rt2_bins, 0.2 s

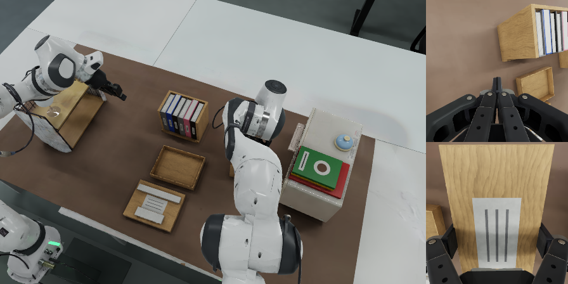R 603 -241 130, -10 14 -98, 9 -98 -15, 80. L 591 290 201, 21 -50 -84, -14 -87 48, 1. Camera 5 -341 1189, 46 19 -87, 38 -93 0

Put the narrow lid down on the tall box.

0 128 128 128 128 128 128 138 128 128 128 128 128 128 251
